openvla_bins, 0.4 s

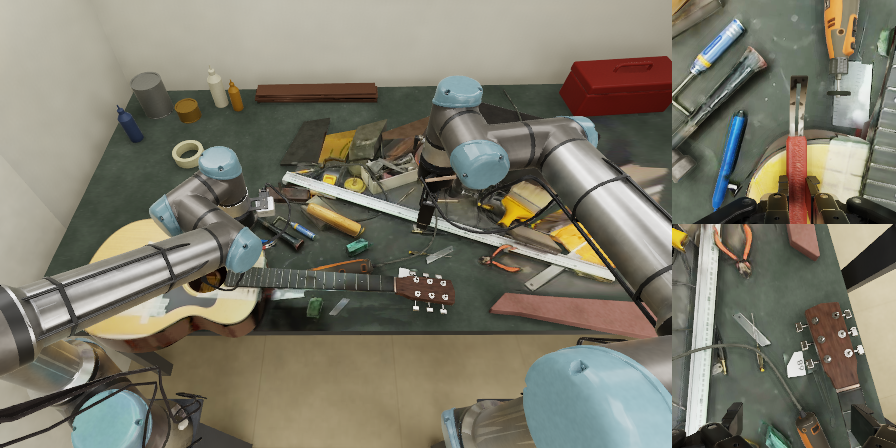R 203 -24 868, 0 63 78, -31 74 -60, 88. L -230 59 987, -1 59 81, 16 80 -58, 17. Camera 954, -2 -56 -83

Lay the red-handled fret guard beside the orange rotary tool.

128 128 128 128 128 128 255 127 119 115 128 128 128 1
